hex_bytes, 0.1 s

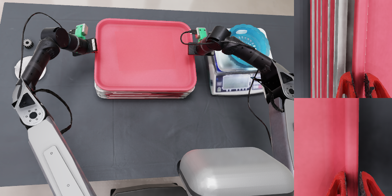R 323 843 458, 0 96 27, 100 -1 3, 9. L -116 846 443, 44 85 29, 88 -47 3, 9. Camera 1010, 12 95 28, 99 -13 0

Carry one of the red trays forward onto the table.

7FB806800800800800FFF7FE805804800800800FFF
